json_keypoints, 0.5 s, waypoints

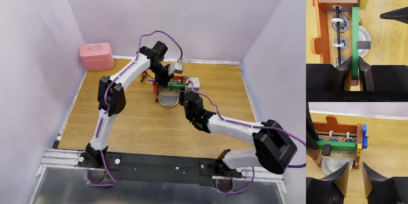R 340 -117 161, 97 5 -22, 6 -100 5, 30. L 394 -17 155, 0 -64 -77, -100 -1 1, 12. Camera -171 36 843, 54 2 -84, 6 -100 2
{"right": {"points": [222.6, -123.3, 187.3, 338.0, -92.2, 159.9, 341.1, -142.4, 162.4]}, "left": {"points": [394.0, 59.9, 246.9, 377.9, -17.2, 155.0, 410.0, -16.7, 154.5]}}

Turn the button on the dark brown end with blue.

{"right": {"points": [223.3, -124.3, 183.7, 340.8, -97.3, 162.0, 341.7, -147.0, 161.9]}, "left": {"points": [393.8, 60.0, 246.8, 383.9, -17.1, 154.8, 403.9, -16.8, 154.6]}}
